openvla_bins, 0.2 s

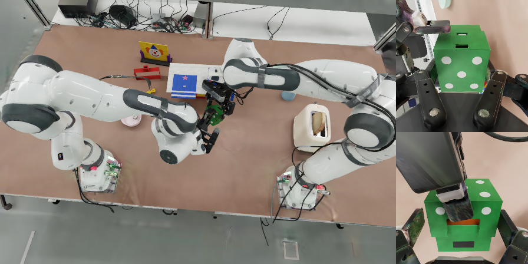R 79 -88 1034, -24 70 67, -68 -62 40, 85. L 61 -72 1027, 47 -46 76, -29 73 62, 60. Camera 1190, 2 -40 -92

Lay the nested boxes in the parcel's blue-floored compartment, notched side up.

128 128 128 128 128 128 242 128 128 128 128 128 128 59
